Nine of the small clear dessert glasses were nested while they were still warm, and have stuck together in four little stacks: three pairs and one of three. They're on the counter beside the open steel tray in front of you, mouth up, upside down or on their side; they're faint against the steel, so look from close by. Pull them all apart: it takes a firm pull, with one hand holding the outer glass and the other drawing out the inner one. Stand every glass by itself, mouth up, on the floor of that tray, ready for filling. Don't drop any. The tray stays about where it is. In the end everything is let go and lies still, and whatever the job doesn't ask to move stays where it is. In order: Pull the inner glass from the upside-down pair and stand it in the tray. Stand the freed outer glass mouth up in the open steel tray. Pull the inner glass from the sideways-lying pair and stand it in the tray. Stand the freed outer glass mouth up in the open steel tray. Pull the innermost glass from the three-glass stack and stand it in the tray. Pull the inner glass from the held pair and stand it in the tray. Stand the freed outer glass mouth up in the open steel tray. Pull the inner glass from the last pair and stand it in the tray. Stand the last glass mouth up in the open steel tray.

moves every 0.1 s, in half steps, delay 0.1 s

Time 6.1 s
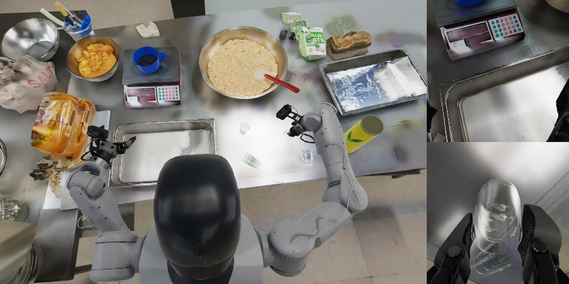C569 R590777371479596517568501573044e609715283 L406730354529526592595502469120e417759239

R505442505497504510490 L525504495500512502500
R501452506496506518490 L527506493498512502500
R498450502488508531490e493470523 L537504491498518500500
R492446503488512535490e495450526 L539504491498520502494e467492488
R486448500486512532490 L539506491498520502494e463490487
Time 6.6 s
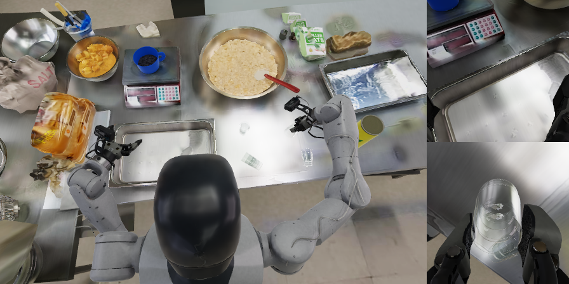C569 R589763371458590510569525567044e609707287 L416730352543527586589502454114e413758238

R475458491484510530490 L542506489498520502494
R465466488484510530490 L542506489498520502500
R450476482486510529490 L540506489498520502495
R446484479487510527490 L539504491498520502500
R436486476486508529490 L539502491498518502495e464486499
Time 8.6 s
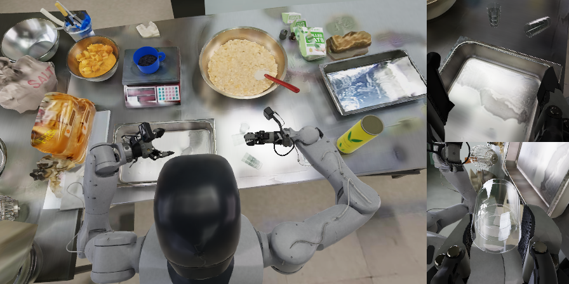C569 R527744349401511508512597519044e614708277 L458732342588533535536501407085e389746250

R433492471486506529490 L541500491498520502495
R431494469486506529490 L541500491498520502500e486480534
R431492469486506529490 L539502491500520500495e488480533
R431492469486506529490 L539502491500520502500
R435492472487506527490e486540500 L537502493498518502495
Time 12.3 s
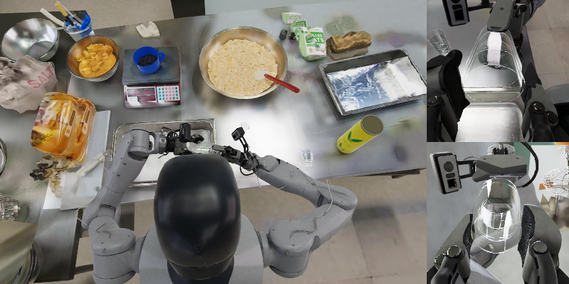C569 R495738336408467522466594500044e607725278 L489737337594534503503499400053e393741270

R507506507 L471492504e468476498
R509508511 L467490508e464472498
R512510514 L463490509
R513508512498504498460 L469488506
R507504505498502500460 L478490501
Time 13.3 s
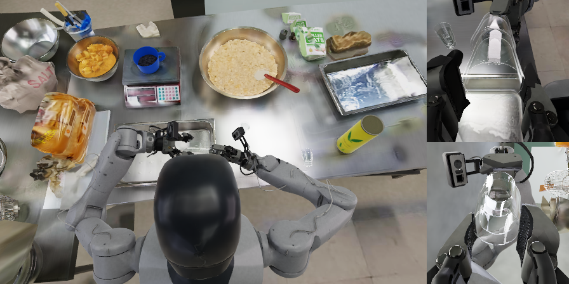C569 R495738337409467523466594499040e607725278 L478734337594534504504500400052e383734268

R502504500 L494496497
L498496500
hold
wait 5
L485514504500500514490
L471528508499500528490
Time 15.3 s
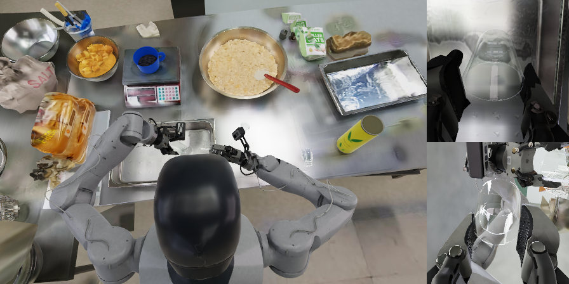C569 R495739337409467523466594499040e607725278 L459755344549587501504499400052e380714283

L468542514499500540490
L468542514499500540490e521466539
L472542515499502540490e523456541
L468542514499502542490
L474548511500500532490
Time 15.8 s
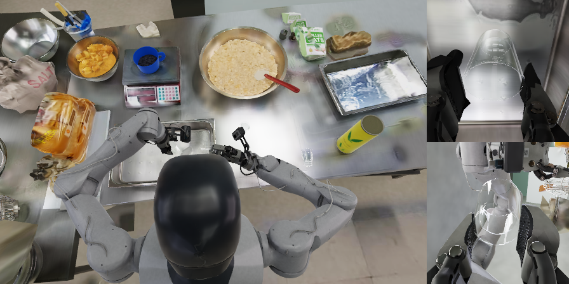C569 R495739337409467523466594499040e607725278 L450768348511599500504499400052e386707292

L476554511499500526490
L483564504498500514490e516494514
L492562501e507496507
L492542501
L496534501
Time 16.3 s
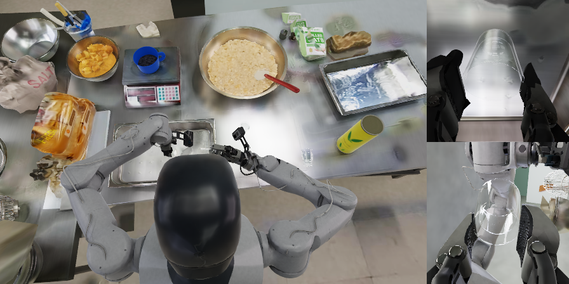C569 R495739337409467523466594499040e607725278 L446781350500600500504500400052e390705296

L500536498
L499538494e507486509
L499530496e507478511
L494518501
L498514502
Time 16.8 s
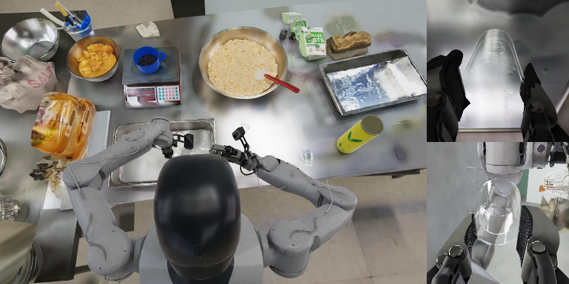C569 R495739337409467523466594499040e607725278 L446788349500600500504500400052e391704297

L500514500
L500518498e507490507
L500520498e507488509
L496516501
L498508502500500502515
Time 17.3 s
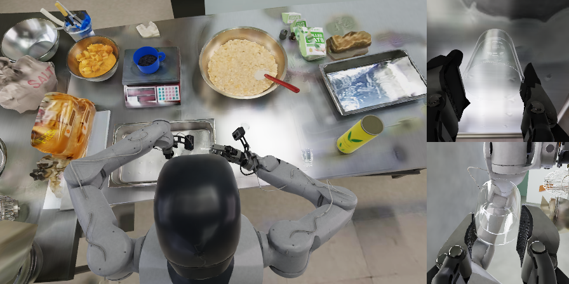C569 R495739337409467523466594499040e607725278 L447791349500600500504500400052e392703298

L498506498500500502515
L496506498500500502513
L498504498
L498504498
L498504498
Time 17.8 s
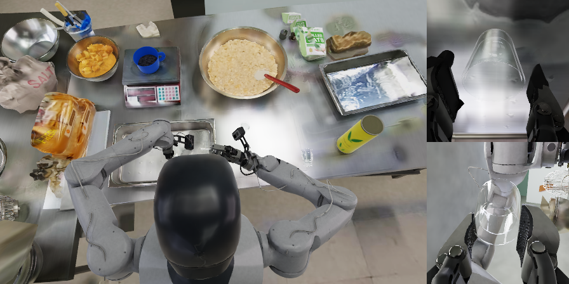C569 R495739337409467523466594499040e607725278 L446792350500600500504500400066e392702298

L498504498
L498504498
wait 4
L500454500
L502406500
L518400504504500484500
L528422500504500470500
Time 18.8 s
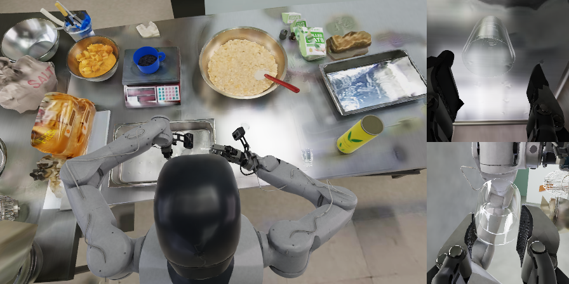C569 R495739337409467523466594499040e607725278 L447781349501600499504499400066e390699297

L531442492502500464500
L537444493503500462500e463484471
L540448489501500462500e466488469
L535448490503500462500
L535448490503500462500
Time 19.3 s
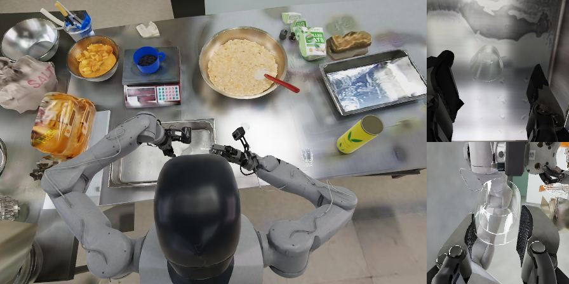C569 R495739337409467523466594499040e607725278 L456767346533594500503499400066e381695291

L536450486501500462500
L538450487501498462500
L538450487501498462500
L536450486501500462500
L536452488501500462500
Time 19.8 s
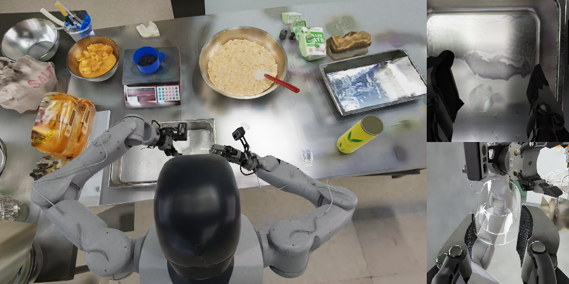C569 R495739337409467523466594499040e607725278 L468752343566575502503499400066e374698283

L536452488501500462505
L536452486501500462505
L534452486501500462500
L534452486501500462500
L540460487502500466500
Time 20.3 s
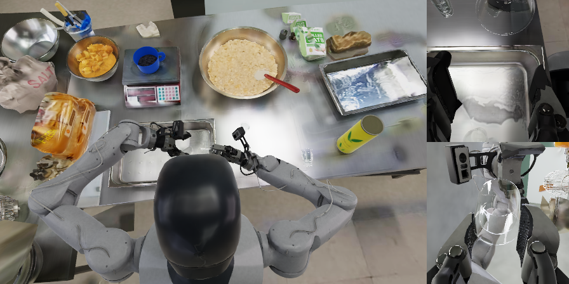C569 R495739337409467523466594499040e607725278 L477739340588547502503499400070e372702278

L544466489502500468500
L541486491500500482500
L533504496
L529506498
L522506499
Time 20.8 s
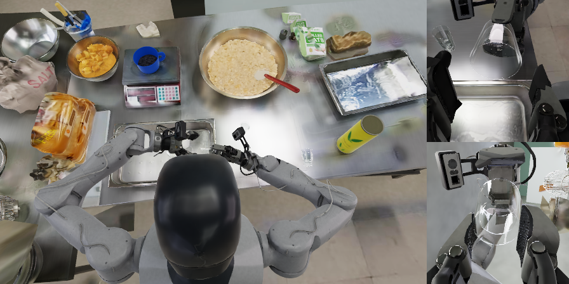C569 R495739337409467523466594499040e607725278 L487736338594535503503500400070e373706279

L516506500
L514504500
L508502501
L508504501
L510504501
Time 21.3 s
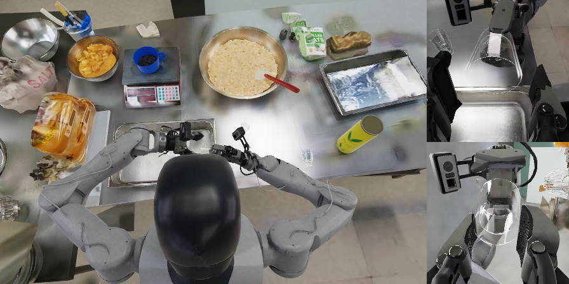C569 R495739337409467523466594499040e607725278 L490737338594535503503500400070e375707280

L514506500
L508504501
L502502500500500500460
L498500502500500500460
L500500500500500500460
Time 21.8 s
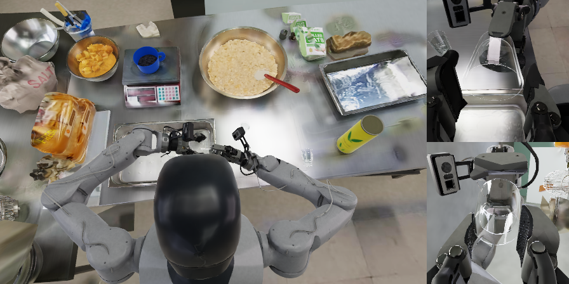C569 R495739337409467523466594499040e607725278 L492738338594535503503500400052e376708281

L500500500500500500460
L500498500500500500460
L500500500500500500460
L498500500
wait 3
R500500500500500500540
R500500500500500500540
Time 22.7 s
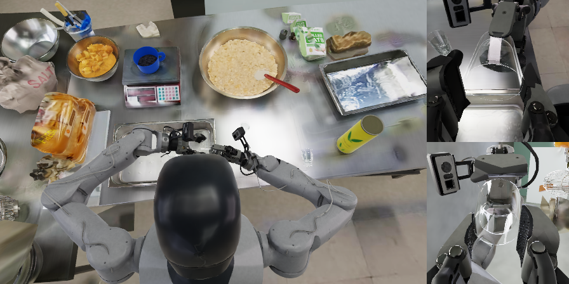C569 R495739337409467523466594499045e607725278 L492738338594535503503500400052e376708281

R500500500500500500536
R500500500500500500516
hold
hold
hold
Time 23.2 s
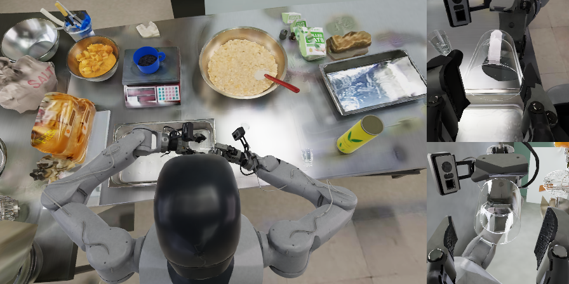C569 R495739337409467523466594499081e608724277 L491738338594535503503500400052e376707282

hold
R527508493 L481502508499500506490
R554518487 L462504513498500514490
R568528486 L460514531501498526490
R568530488 L469524540502500534490
R567530494500500484500 L475528539500500534490
R566530500500500472500e533466458 L477528539500500534490
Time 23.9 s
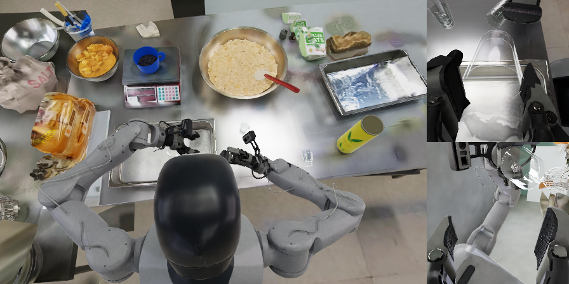C569 R510745334407470523469595499081e613720271 L483744344583556502503499400052e377703285

R570524505500500466500e534458456 L475530539499500536490
R570520507500500466500 L475528541501500536490
R572520507501500464500 L475528541501500536490
R571518509501500464500 L477528539499500536490
R571518509500500466500 L477528539499500536490
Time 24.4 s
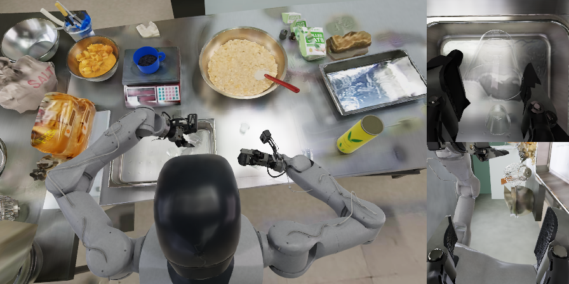C569 R525751335402498522498600498081e619711263 L476753353561579501503499400052e384697293

R569516509502500466500 L475528539499500536490
R569518509502500466500 L475528539499500536490
R569516511500500466500 L475528539499500536490
R571518511501500464500 L475530539499500536490
R571516511502500466500 L475530539501500536490
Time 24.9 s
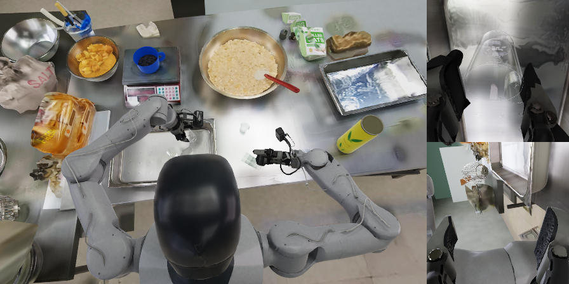C569 R544758336408532521532595497081e622702257 L468763363528596500503499400052e399693303

R569516511502500466500 L477532535501500536490
R569518511500500466500 L480532532499500538490
R569516511500500466500 L482540528499500528490
R569516509502500466500 L487548523500498518490
R567514508502500466500 L488560515501498510490
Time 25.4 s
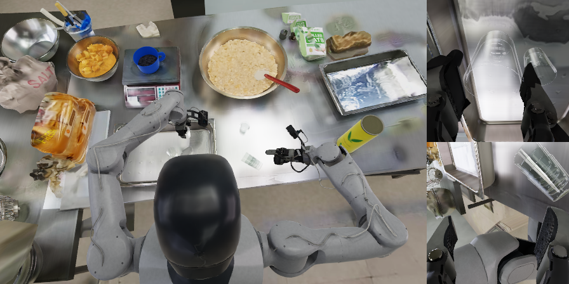C569 R562764337422560520560580498081e623699254 L463773370501600500503500400052e414693309

R569516509500500466500 L498566504e524520503
R567516510500500466500 L500568500e520522501
R567516510500500466500 L494568501
R567516510500500466500 L498554500
R567516508500500466500 L500538498
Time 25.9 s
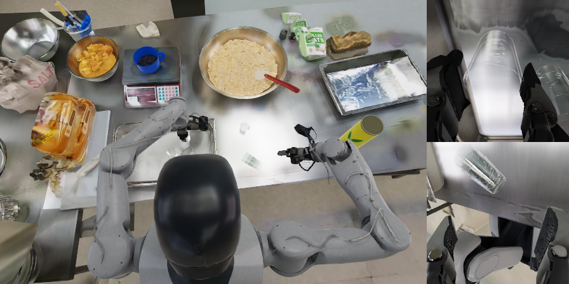C569 R578770339443580519581559498081e623697253 L462787371500600500503500400052e419699310

R565516508500500468500 L502518500500500500515
R565516508500498468500 L500506500500500500515
R565518510500498468500 L500502500500500500513
R561518510500500468500
R562518508500500466500
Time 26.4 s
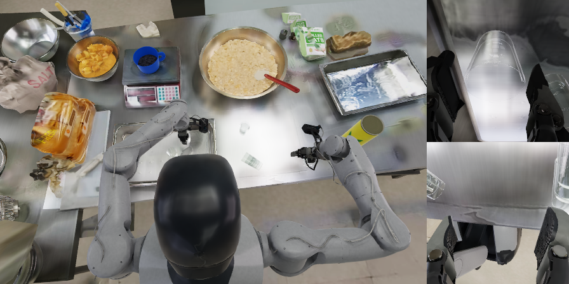C569 R598776340474595518596527498081e623698254 L463791371500600500503500400065e420701310

R558516507500498468500
R532510506500498482500
R518506504499500490500 L500480500
R520506502499500490500 L500466500
R518506502499500490500 L500460504
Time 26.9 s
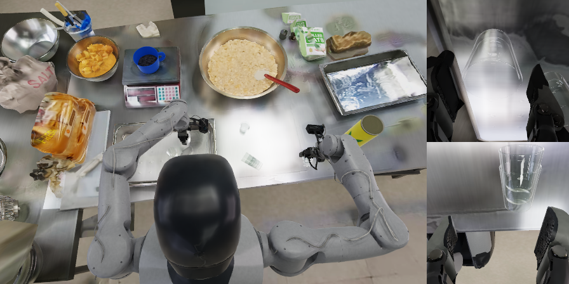C569 R608779342491598518600509499081e623698255 L462788370499600499503499400066e420700310

R514506502499500492500 L500464504e494470503
R510506501499500494500 L501472504e496474503
R510504501499500494500 L497476506
R508504501 L498480502
R506504501500500496500 L500482502
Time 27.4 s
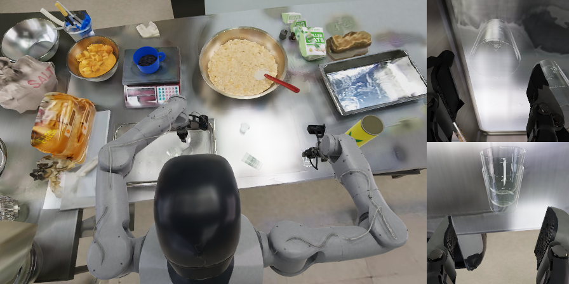C569 R612780342497598518600503499081e623699255 L462782371500600499503499400066e419695310

R508504501 L500482502
R506504501499500496500 L500480502
R504502500 L500484502
L502490502
L502496502
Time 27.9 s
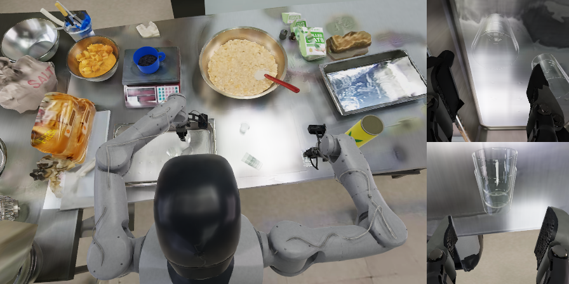C569 R613780342500598518600500499081e623699256 L462780371499600499503499400066e418694310

L500496502
L500496502
L502496502
L502496502
L500496502
L500496502
L502496502
L502496502
L500496502
L500496500
L502496500
L502496502
L502496502
L500496502
L500496502
L502496502
L502496502
L500496502
L500496502
L502496502
L502496502
L500496502
L500496502
R499522508 L502496502
R496546516500498500500 L502496502
R494558513 L500496502
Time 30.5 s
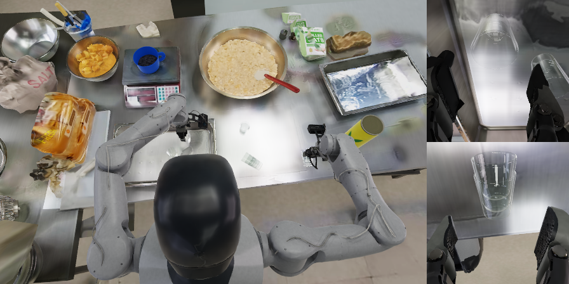C569 R613783343500598518600500499081e622700257 L462780371500600499503499400066e418694310

R495560509 L502496502
R497560508 L502496502
R497560506 L500496502
R498546504 L500496502
R498532502 L502496502
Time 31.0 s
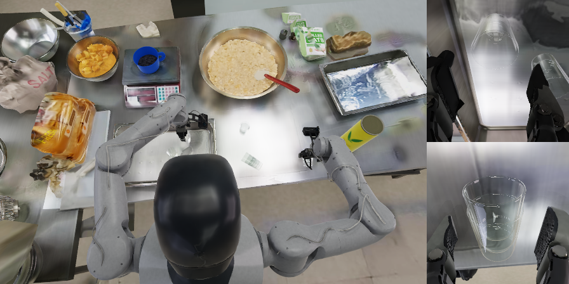C569 R613797346500598518600500499081e621705263 L462780371500600499503499400066e418694310

R498516502500500500460 L502496502
R498506500500500500460 L500496502
R498502500500500500460 L502496500
R500502500500498500460 L502496500
R500500500500498500460 L502496502
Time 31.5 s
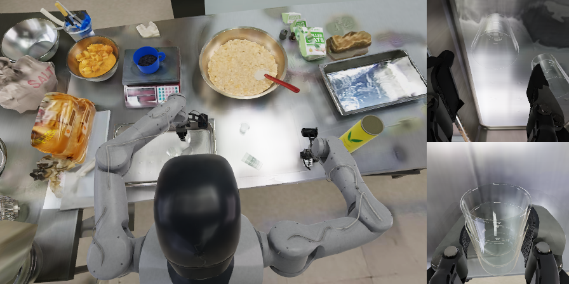C569 R612800347500598518600500500051e620706264 L462780371500600499503499400066e418694310

R500500500500500500460 L500496502
R500472500506496499490 L498492500500496496500
R500442500512490498490 L496488498501494494500
R504436502514492498490 L496486500501496494500e482482498
R485442506518488498490 L498486498503496492500e478482495
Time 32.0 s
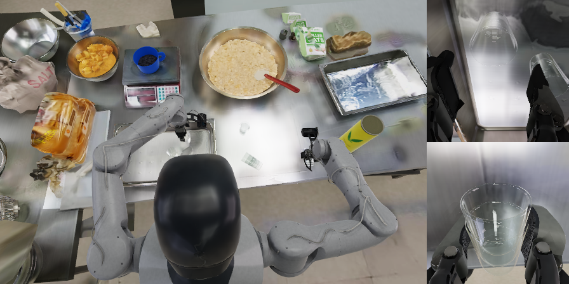C569 R612792346500597523600499505051e622703260 L462778370503600499506499400066e415693309

R465446508524482499490 L492486497503494492500
R447458507524482499490 L491484495501492492500
R441470507523484497490 L494482497501492490500
R433482506519484496490 L496482498503494490500
R431488501516486498490 L492484497503492490500
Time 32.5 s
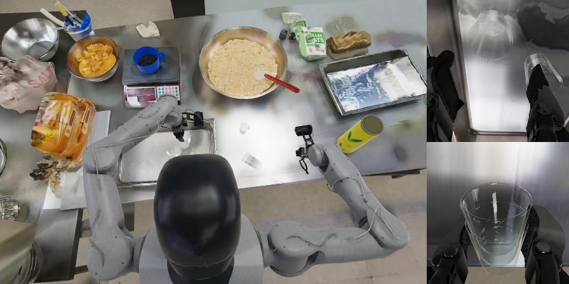C569 R601783349498591541598495517051e623698253 L460776369509600501511500401066e409690308

R429490503514486500490 L495484495501494490500
R431490503514486498490 L493482495501494490500
R429490505516488498490 L495482495501492490500
R423492504514486500490 L495482495501492490500
R423492504514486500490 L497482496503492490500
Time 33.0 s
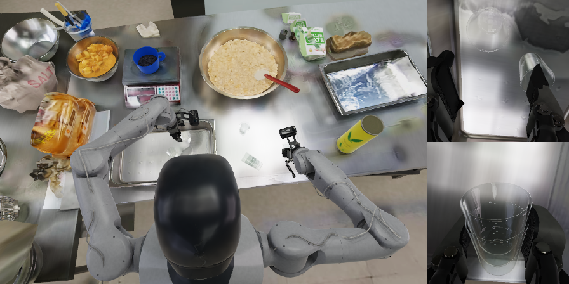C569 R584780351495584553596489527051e623699253 L458773367517598503517500402066e401689305

R425490507516486500490 L496482498503494490500
R425492503514486500490 L495482495501494490500
R425492503514486500490 L492482497501492490500
R423492504514486500490 L494482497503492490500
R423492504514486500490 L495482495503494490500
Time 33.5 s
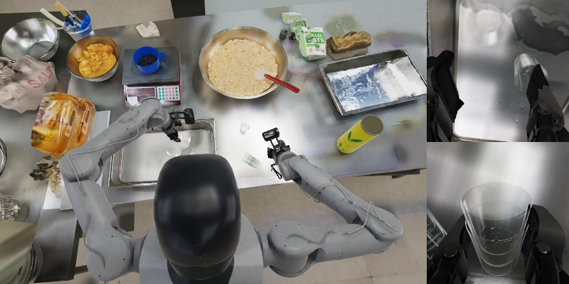C569 R566778353490576564592483535051e622702258 L457770366525597506524499403066e395689302

R423492504516486500490 L495484495501494490500
R423492504516486500490 L494484497501492490500
R423492504514486500490e485540522 L495482495503492490500
R423490504514486500490e483544524 L495484493501494490500
R423492502514488502490 L495484495501494490500
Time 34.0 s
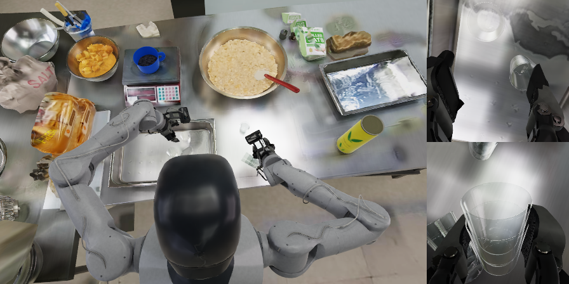C569 R547775355483566573586474543051e619710265 L455766365533594509530499405066e388688297

R423490502514486500490 L495484495501492490500
R423490504514486500490 L495484495501492490500
R423492504514486500490 L495484495501494490500
R423490506514486500490 L495486493501494490500
R425490505514488500490 L495486493501492490500
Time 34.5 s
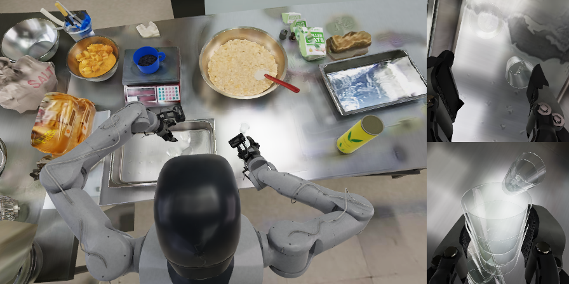C569 R531773357476556579581467548051e614718271 L453763364540591512535497406066e383688293

R425488507516488500490 L493486493501492490500
R425488505514486500490 L493486493501492490500
R427490505514486500490e465540522 L495486493501492492500
R427488507516486500490e461542519 L495486493501494490500
R425492505514488500490 L495486493503494490505
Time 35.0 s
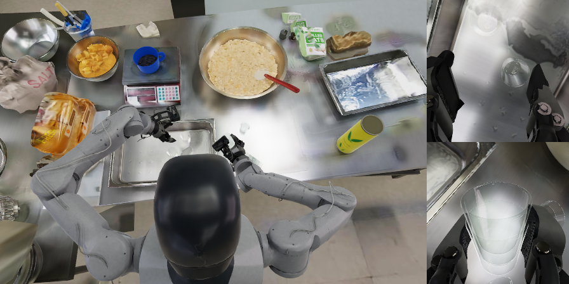C569 R513770359467545583575459552051e606726279 L452760362546587516541495409066e378688288

R425490505514488500490 L493486495501492490505
R425488505514486500490 L495486493501494490500
R427486507516486500490 L493486495501492490500
R427486507516488498490 L493486493501492492500
R425488507514488498490e453528518 L495486493501494490500
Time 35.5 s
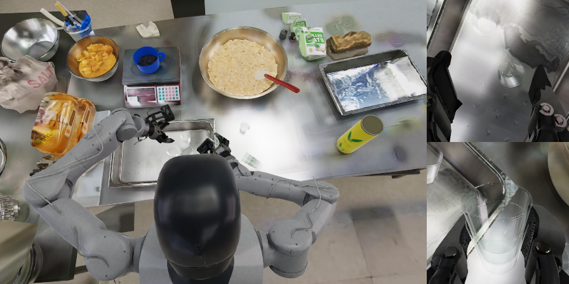C569 R493767361458533585568449553051e594734285 L449757361552583521547493412070e373688283

R425488507514486500490e454528514 L497484494501494490500
R427490505514488500490 L493486493501492490500
R429488505516488500490 L495486493501492490500
R425488505516486500490 L493488493501492492500
R427488507516486498490 L495486495501494490500
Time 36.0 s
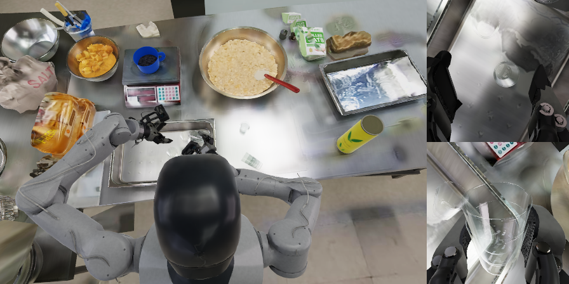C569 R477765363450523584562442553051e584738290 L448754359557578525551490415070e370689278

R427486507516486498490 L493484495501494490500
R455490502508492499490 L495490495501496494500
R461492503508494501490 L499492496501496494500e492510485
R457492505510492499490 L499490496501494494500
R453492502508492499490 L495492495501494494500
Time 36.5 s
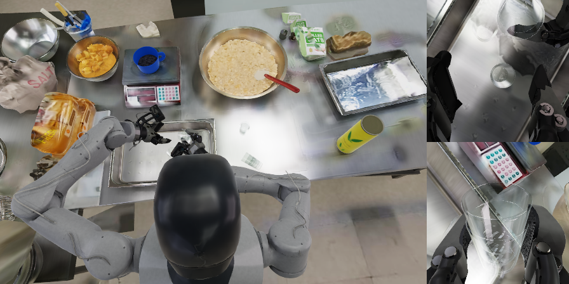C569 R464763364443515581556435551051e575740294 L447751358561574528555487417070e368689274

R472492500506496501490 L498494498
R478492501506496501490 L498494498
R478494501506496499490 L500492498500498496500
R476494501504496499490 L498494498
R480494501504496500490 L498496500
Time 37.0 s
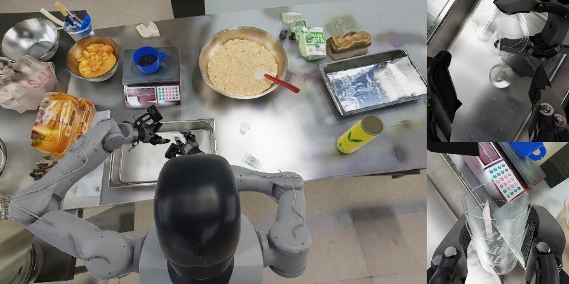C569 R457762365440511580554432550051e570740296 L446750358562572530556486418070e367690272

R482494502504496500490e488508497 L500494500500498498500
R484496502504496500490 L500494498
R484496500 L498494498500498496500
R486496502502498500490 L498494498
R490496501
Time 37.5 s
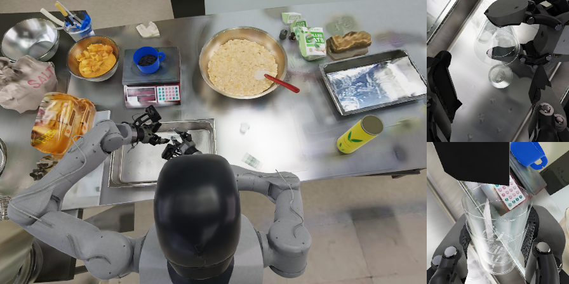C569 R453761365438509578552431550051e567741296 L445749358563571531557485419070e366690271

R498496502
R500496500
R500496500
R500496502
R500496502
R500496500
R500496500
R500496502
R500496502
R500496500
R500496500
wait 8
L513518508
L526534515
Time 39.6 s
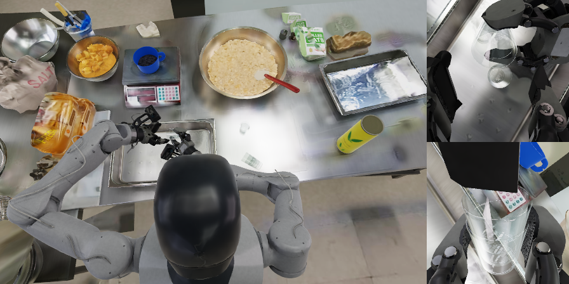C569 R452761365438509578552431550051e566741296 L446749358563571532557485419070e367691272

L534544516
L534544514
L525534511
L517526508
L505514505500500500460
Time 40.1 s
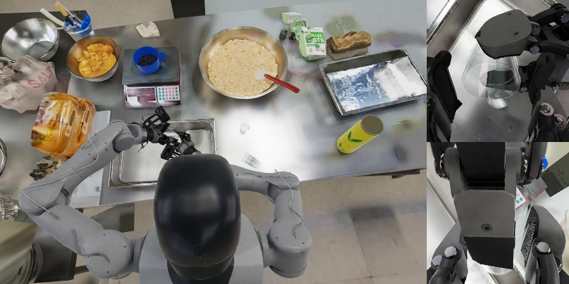C569 R452761365438509578552431550051e566741296 L453757361564571531557485419070e370693277

L502506500500500500460
L498504500500500502460
L500504500500500502460
L500502500500500500460
L500502500500500500460
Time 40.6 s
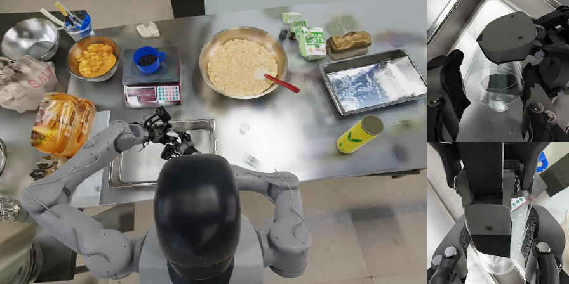C569 R452761365438509578552431550051e566741296 L454758362563571531557485419051e370694278

L494496497
L489490495
L485486492
R503504504 L483486492
R507508507 L481484494
